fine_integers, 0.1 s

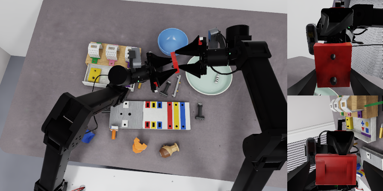R 461 -90 204, 1 95 -31, -18 -30 -94, 76. L 446 -67 189, 24 -93 26, -95 -18 25, 44. Camera 144 5 763, 31 3 -95, 9 -100 0
46148,-8968,20418,-18778,1810,1105,7562,44619,-6737,18863,12359,-7208,13209,4379

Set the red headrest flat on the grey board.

46270,-8414,20202,-18791,1863,1097,7554,44635,-6715,18856,12360,-7220,13206,0
